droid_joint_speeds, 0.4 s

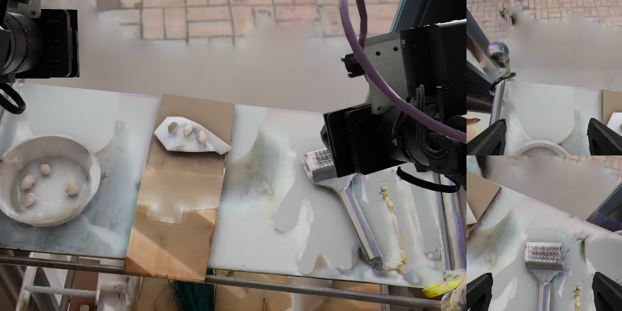R joints 14 92 81 -38 -2 -3, 426 -202 133, 63 18 -76, 30 -96 1, 75. L joints -20 115 117 -50 -10 -15, 512 155 176, 69 -6 -72, -4 -100 4, 59. Camera -6 2 714, 56 -8 -82, -5 -100 6

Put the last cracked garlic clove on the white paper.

done
